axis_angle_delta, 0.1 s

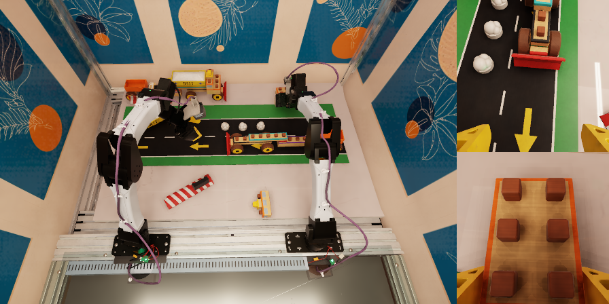R 641 -284 30, 65 6 -76, 8 -100 -1, 63. L 401 108 150, 3 -68 -73, -99 -11 6, 64. Camera -166 -1 943, 50 -1 -87, -1 -100 0

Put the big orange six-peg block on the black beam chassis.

right position: -2.1 4.3 5.1; rotation: 0.21 -0.89 -0.40 2.1; gripper: 2.2
left position: -0.1 1.7 1.3; rotation: -0.11 -0.86 0.49 4.0; gripper: 6.5
